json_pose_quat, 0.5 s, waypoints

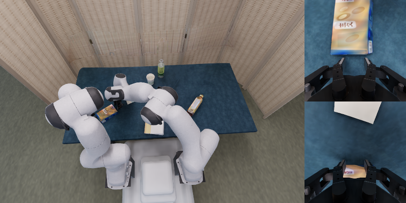R 459 289 30, -21 27 -94, -80 -60 0, 44. L 340 450 27, 20 -28 -94, -80 -60 1, 44. Camera -169 -1 1174, 50 -1 -87, -5 -100 -2
{"right": {"position": [0.459, 0.289, 0.030], "rotation": [0.075, -0.882, 0.438, 0.156], "gripper": 0.044}, "left": {"position": [0.340, 0.450, 0.027], "rotation": [0.082, 0.880, -0.441, 0.154], "gripper": 0.044}}

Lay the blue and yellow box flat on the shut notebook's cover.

{"right": {"position": [0.454, 0.299, 0.026], "rotation": [0.078, -0.881, 0.439, 0.157]}, "left": {"position": [0.346, 0.443, 0.024], "rotation": [0.081, 0.881, -0.441, 0.152]}}
